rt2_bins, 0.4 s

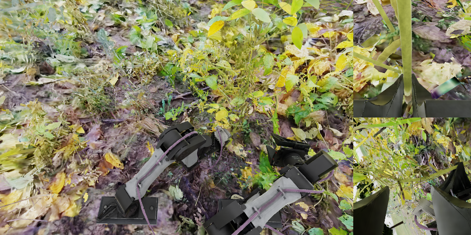R 219 -311 267, 89 -7 -46, -45 11 -89, 56. L 316 -189 80, 53 -84 -13, -85 -53 -1, 9. Camera -133 31 981, 54 3 -84, 2 -100 -2

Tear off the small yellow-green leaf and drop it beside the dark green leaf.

0 135 160 137 140 106 138 91 128 128 128 128 128 128 255
